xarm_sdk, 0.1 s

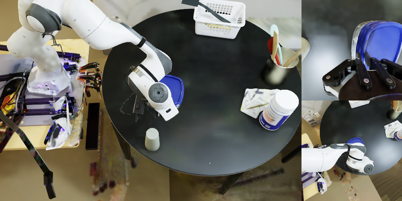R 539 -231 113, 9 41 -91, 21 88 42, 17. Camera 464 -888 1241, 2 51 -86, 100 -4 -1
arm.set_servo_cartesian([539.0, -230.9, 112.7, 155.1, -0.5, 166.8])
arm.set_gripper_position(166)

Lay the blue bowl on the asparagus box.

arm.set_servo_cartesian([537.9, -229.2, 113.9, 155.1, -0.4, 167.3])
arm.set_gripper_position(271)
